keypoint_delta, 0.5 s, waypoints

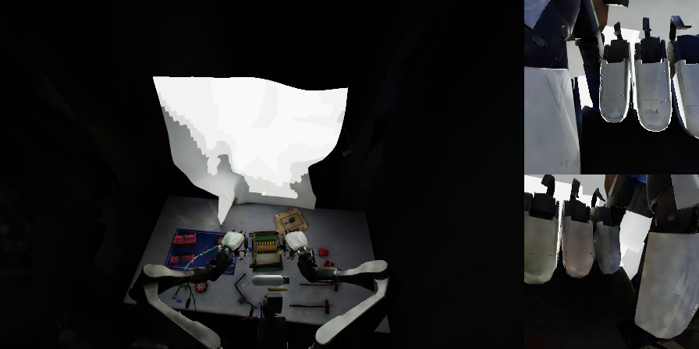R 116 1131 472, -78 62 12, 5 25 -97, 15, tips 44 92 67, 46 51 73, 26 76 6, 41 75 -7, 54 72 -21. L -69 1134 461, 88 47 -3, 12 -17 98, 0, tips 46 -83 63, 44 -57 64, 25 -71 7, 30 -78 -18, 50 -69 -22. Camera 1209, 0 77 64, 100 -1 0

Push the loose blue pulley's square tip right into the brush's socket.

R503500502500504484499496513t500500500i500500500 L484500503495508505496508504t500500500
